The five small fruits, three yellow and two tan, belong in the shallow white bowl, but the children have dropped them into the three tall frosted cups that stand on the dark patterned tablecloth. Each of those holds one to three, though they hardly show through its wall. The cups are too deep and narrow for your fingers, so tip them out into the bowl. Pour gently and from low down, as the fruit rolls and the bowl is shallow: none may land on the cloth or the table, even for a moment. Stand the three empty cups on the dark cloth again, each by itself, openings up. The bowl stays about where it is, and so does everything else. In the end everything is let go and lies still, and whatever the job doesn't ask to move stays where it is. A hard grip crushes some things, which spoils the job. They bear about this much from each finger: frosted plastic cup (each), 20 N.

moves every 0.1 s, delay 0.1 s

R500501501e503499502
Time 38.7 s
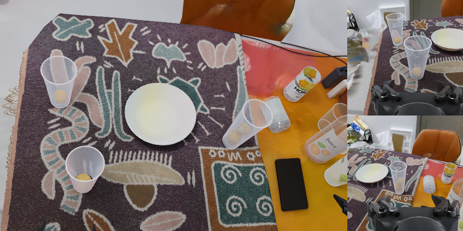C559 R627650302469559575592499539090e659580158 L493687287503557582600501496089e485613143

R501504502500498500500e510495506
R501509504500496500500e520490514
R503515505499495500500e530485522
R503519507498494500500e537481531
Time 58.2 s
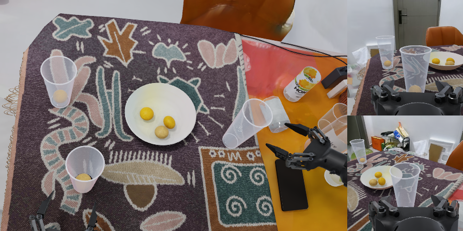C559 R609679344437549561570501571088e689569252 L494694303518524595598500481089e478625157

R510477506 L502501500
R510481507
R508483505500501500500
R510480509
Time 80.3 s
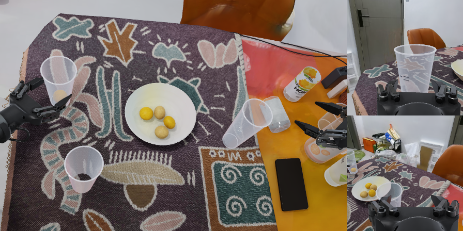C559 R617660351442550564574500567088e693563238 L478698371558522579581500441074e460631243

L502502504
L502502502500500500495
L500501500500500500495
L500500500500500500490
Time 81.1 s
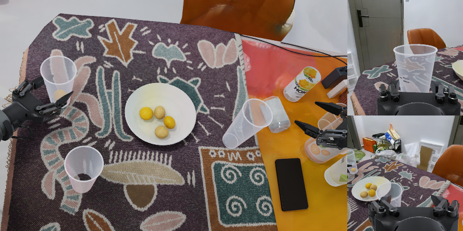C559 R617660351442550564574500567088e693563238 L479699372558522579581500441066e461631245

L500500500500500500495
L500500500500500500495
L500500500500500500505
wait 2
L500494500
L500488500
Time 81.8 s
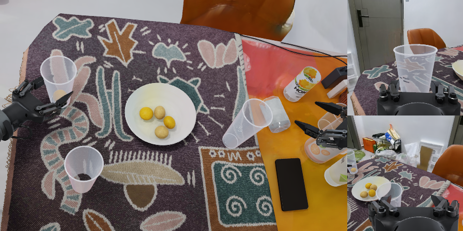C559 R617660351442550564574500567088e693563238 L479698372558522579581499441066e460631244

L502481502503502506500
L504476503505504512500
L511479505506506515500
L515484505507507516500
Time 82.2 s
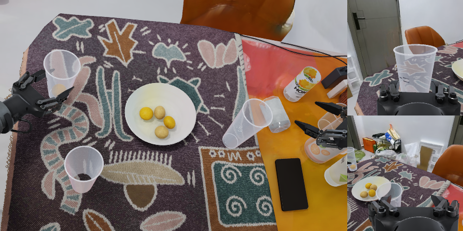C559 R617660351442550564574500567088e693563238 L480692373558526577578511438066e457631240

L520490505506507516500
L521493506506507517500
L525495507507507517500
L527494509507507516500
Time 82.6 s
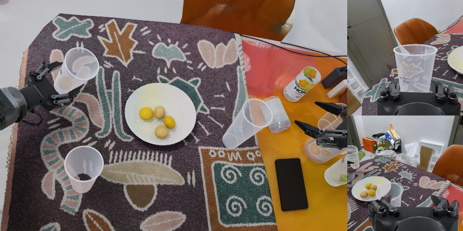C559 R617660351442550564574500567088e693563238 L487690376558534574566534433066e455630239

L529495510507507516500
L531496511507507516500
L533498510506507516500
L533499510506507516500
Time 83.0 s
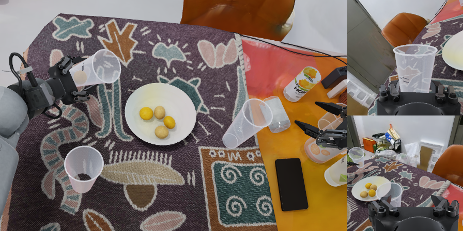C559 R617660351442550564574500567088e693563238 L497691379555542572549554431066e455629241

L531500509507507516500
L529501507507507515500
L518500504504505509500
L515499504504504508500
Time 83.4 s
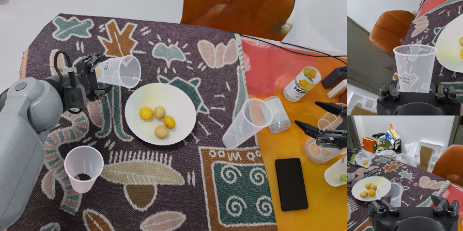C559 R617660351442550564574500567088e693563238 L508692382552549571529568432066e458629245

L513501505505504511500
L517500503504504509500
L514499503504505509500
L509500503504504511500
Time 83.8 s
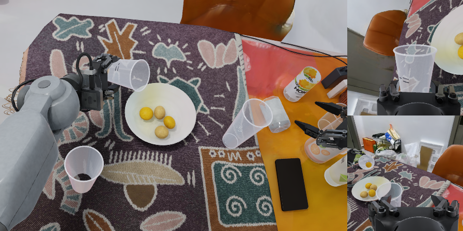C559 R617660351442550564574500567088e693563238 L513694384548552570515574435066e459628248

L509500503504504510500
L509499501503503505500
L506500501503503506500
L505502501504504510500
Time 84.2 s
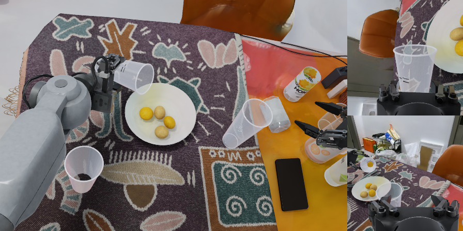C559 R617660351442550564574500567088e693563238 L515695384545555570502578437066e459628250

L506502501503504508500
L505502501502502504500
L502501501
hold
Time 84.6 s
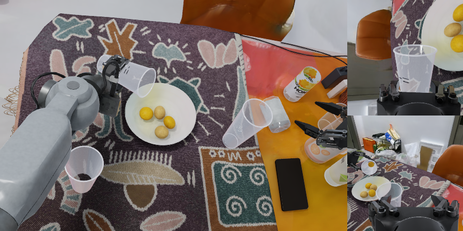C559 R617660351442550564574500567088e693563238 L517696385542557570492580440066e460627251

hold
hold
L500502500503500504500
L500504500506500508500
L505506497509501512500
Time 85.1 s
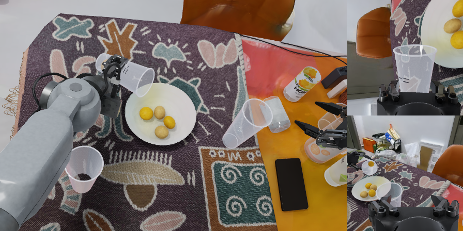C559 R617660351442550564574500567088e693563238 L515696386539556573489581443066e460627251

L507506495510501514500
L509501494509501514500
L509496495509501513500
L509493496509501511500
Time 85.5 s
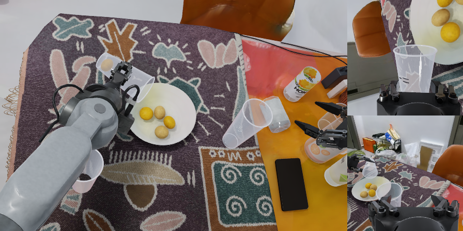C559 R617660351442550564574500567088e693563238 L516697385528553580471584454066e461629249

L509495494507501510500
L507496495506501508500
L507495496505501507500
L506496496505500507500
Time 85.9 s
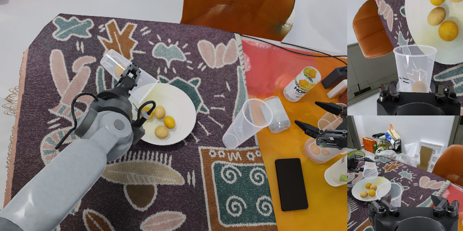C559 R617660351442550564574500567088e693563238 L518695384521548585459583463066e461629249

L507495495504500507500
L507497495504501506500
L506496496504501506500
L505496496504500506500
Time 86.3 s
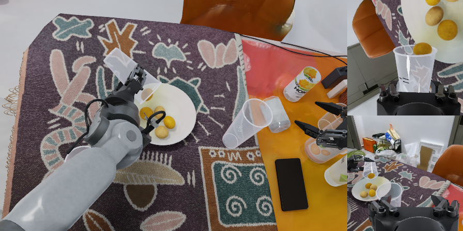C559 R617660351442550564574500567088e693563238 L519693383516544588450581469066e462630249

L507496495504500506500
L507497495505500507500
L506498495504500507500e508507494
L506499495503501506500e508509492
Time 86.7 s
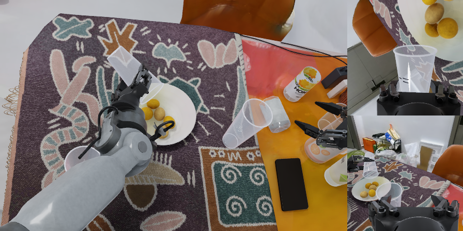C559 R617660351442550564574500567088e693563238 L521690383512539591442577475066e463630249

L503499496503500505500
L501499497502499503500
L502501498
L501502498
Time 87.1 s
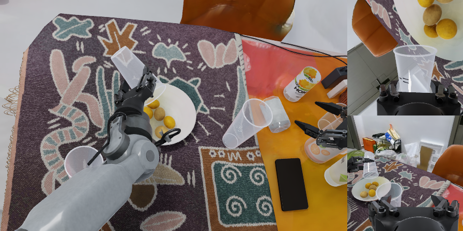C559 R617660351442550564574500567088e693563238 L522689382509536593437574478066e465632247

L500502498
L500502498
L500502499
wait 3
L500497499499500496500
L499494499498499493500
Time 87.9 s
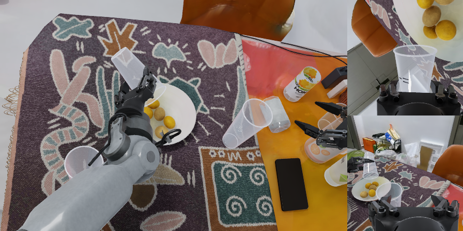C559 R617660351442550564574500567088e693563238 L522690381510537593438575477066e465632247

L496491500496498488500
L496491501494497484500
L493491501495497482500e499506485
L493492500495497481500e500507484
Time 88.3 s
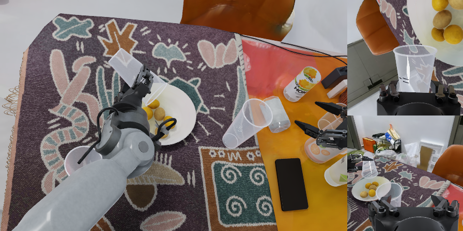C559 R617660351442550564574500567088e693563238 L522688381514541590453583470066e463633244

L489495499494496481500
L489493500494497482500
L486493500494497482500
L484494500495496482500
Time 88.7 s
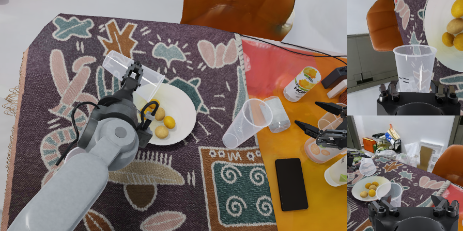C559 R617660351442550564574500567088e693563238 L519687380522544587478589460066e462634239

L482495499495496482500
L482497498494496482500
L479497499494496483500
L478498499494497483500
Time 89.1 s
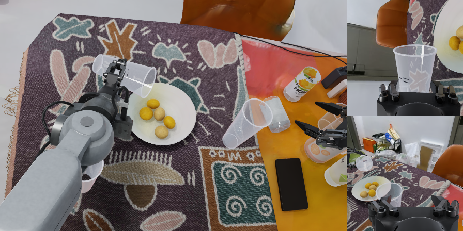C559 R617660351442550564574500567088e693563238 L514686379530545584504588452066e460635235

L476499498494497482500
L473502498493496482500
L473503497493496483500
L473502498494496483500
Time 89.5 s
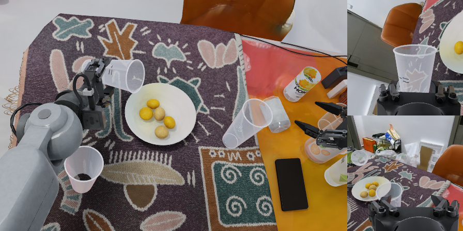C559 R617660351442550564574500567088e693563238 L506685377539543582529578445066e458634232

L473503497494496483500
L473504497493496483500
L473505497493496483500
L473505498493495482500
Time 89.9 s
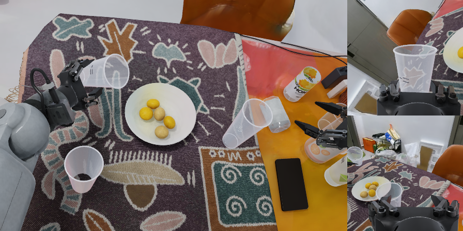C559 R617660351442550564574500567088e693563238 L498686375546539580550563440066e457634230

L474506498493495482500
L475506498494496483500
L478506499494496483500
L479505500494496482500
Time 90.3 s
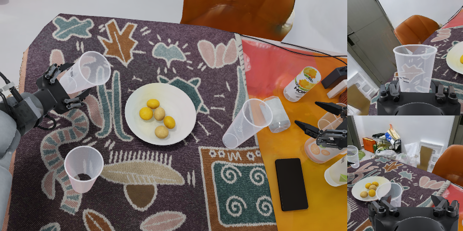C559 R617660351442550564574500567088e693563238 L490688373552534578566542438066e458634231

L481505500494496482500
L481507501493496482500
L484507501493496483500
L484507502494496484500
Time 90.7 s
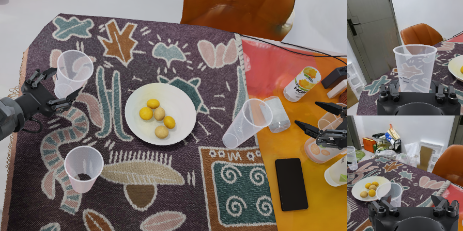C559 R617660351442550564574500567088e693563238 L484690372557527578577517438066e460634235

L487510501496497488500
L488511502497497492500
L491510501498498494500
L494504502499499497500
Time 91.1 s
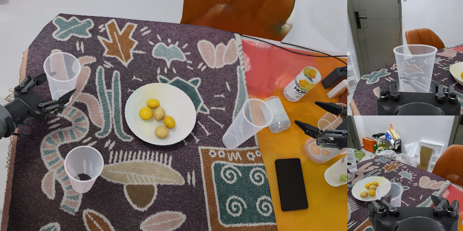C559 R617660351442550564574500567088e693563238 L480695372558522578580501440066e462634240

L496503503
L498503503
L498505502
L498506501
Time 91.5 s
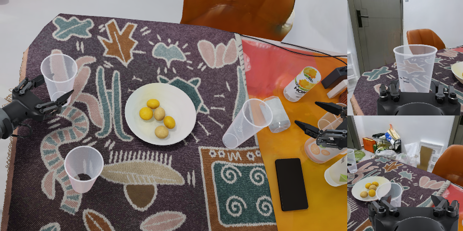C559 R617660351442550564574500567088e693563238 L479697372558522578580499441066e463633243

L499505501
L500504502
L500502502501500500524
L499502501500500500524
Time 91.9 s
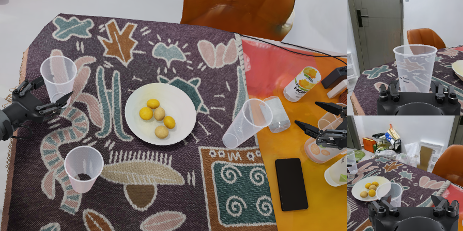C559 R617660351442550564574500567088e693563238 L479699372558521579580500441068e463632245

L499501500500500500518
L499498502500500500505
L499498502
L499498502
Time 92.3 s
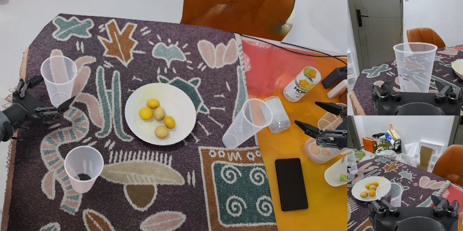C559 R617660351442550564574500567088e693563238 L479699372558522578580499441089e464632246

hold
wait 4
L497499496
L494498492
L488495484
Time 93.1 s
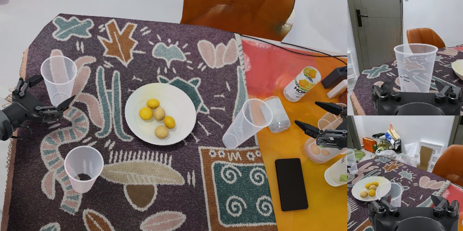C559 R617660351442550564574500567088e693563238 L478699372558522578580499440089e463632244

L484493479
L481491476
L482490477
L489492486
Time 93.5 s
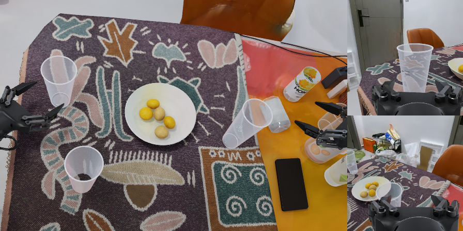C559 R617660351442550564574500567088e693563238 L472696363558522578580499440089e459634235

L492492489
L492491488
L489493486
L493495491
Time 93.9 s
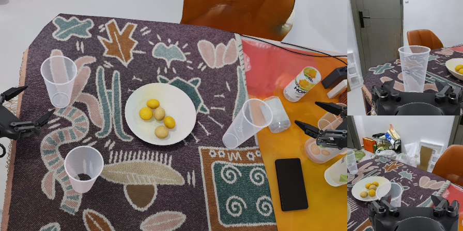C559 R617660351442550564574500567088e693563238 L468694358558522578580499440089e456634229

L495495494
L495494494
L494495493
L495495494
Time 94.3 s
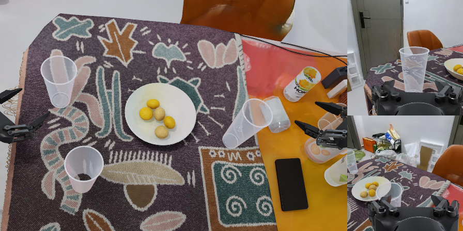C559 R617660351442550564574500567088e693563238 L466692355558522578580499440089e454633225

L496496495
L496496495
L496496495
L497496497
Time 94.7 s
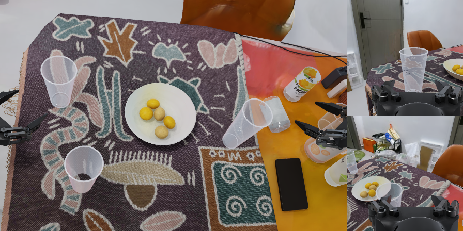C559 R617660351442550564574500567088e693563238 L465691354558522578580499440089e453633223

L498497499
hold
hold
hold
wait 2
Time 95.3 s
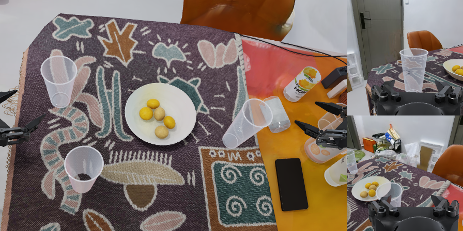C559 R617660351442550564574500567088e693563238 L464690353558522578580499440089e453633222

hold
hold
hold
hold
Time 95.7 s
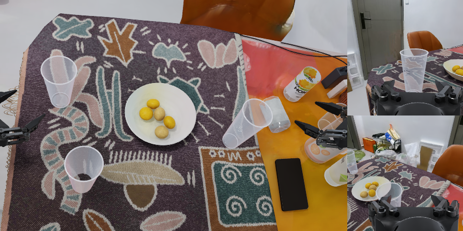C559 R617660351442550564574500567088e693563238 L464690353558522578580499440089e453633222

hold
hold
hold
hold
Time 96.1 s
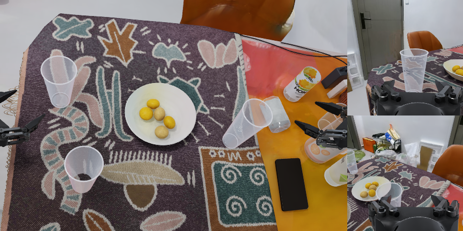C559 R617660351442550564574500567088e693563238 L464690353558522578580499440089e453633222

hold
hold
hold
hold
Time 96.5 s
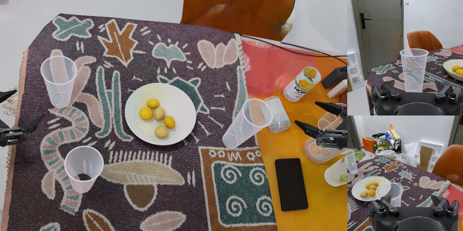C559 R617660351442550564574500567088e693563238 L464690353558522578580499440089e453633222

done
